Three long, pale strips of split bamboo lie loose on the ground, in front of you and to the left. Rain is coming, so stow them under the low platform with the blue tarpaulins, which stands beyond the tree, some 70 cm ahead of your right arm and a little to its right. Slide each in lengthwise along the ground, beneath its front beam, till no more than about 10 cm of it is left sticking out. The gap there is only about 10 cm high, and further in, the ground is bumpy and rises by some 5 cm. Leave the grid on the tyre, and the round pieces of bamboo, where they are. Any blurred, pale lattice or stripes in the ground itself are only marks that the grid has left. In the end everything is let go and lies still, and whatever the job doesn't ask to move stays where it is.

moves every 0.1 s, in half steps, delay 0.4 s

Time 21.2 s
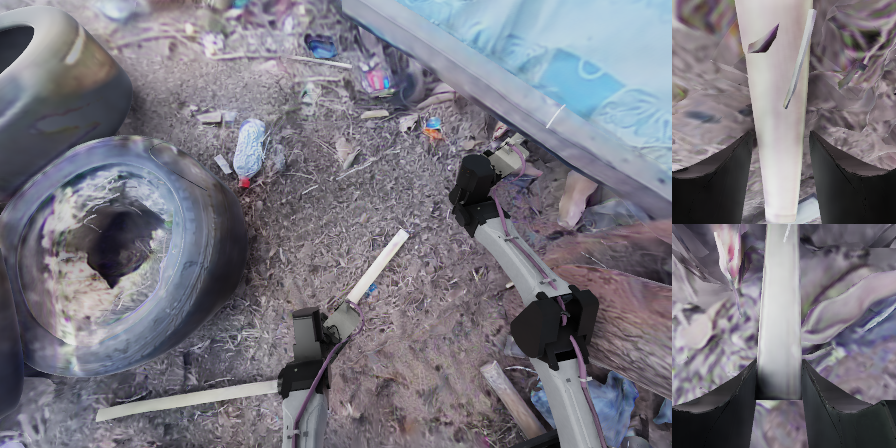C578 R603668328570525566569500427030 L481679206511599512578499437043

R491488501 L501500498500500500468
R474466507507498498500 L501500498500500500468
R474466507507498498500
R478468507506498500500
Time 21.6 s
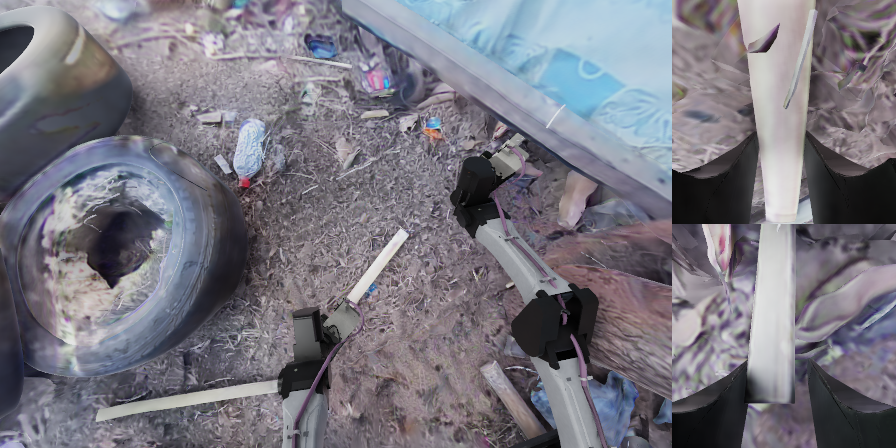C578 R606672327570527566569498427040 L481679206511599512578499438033

R479470505
R485470505
R493470506
R500468506506502500500
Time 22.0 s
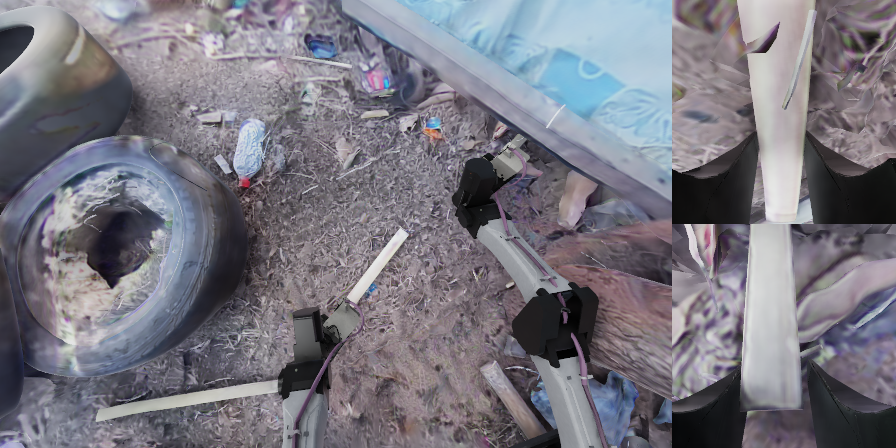C578 R607674327571527565569497427040 L481679206511599512579499438033

R503470508
R502472507
R502476507
R500484504
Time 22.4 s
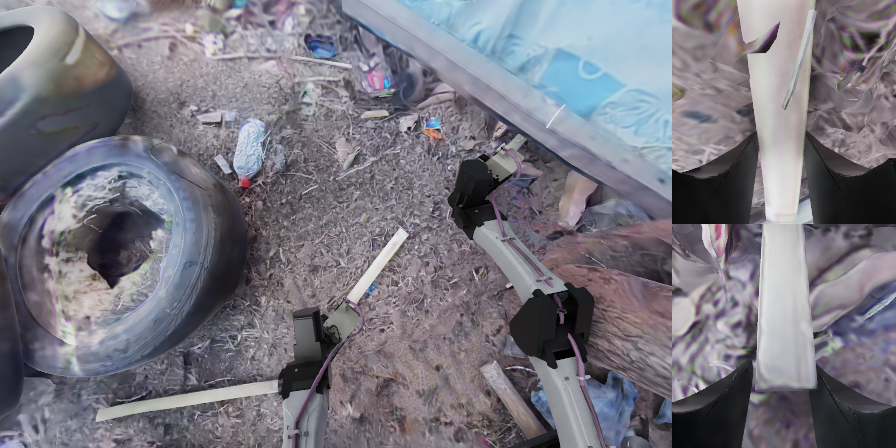C578 R604674327570527566569496428040 L481679206511599512579499438033

R501494503
hold
hold
hold
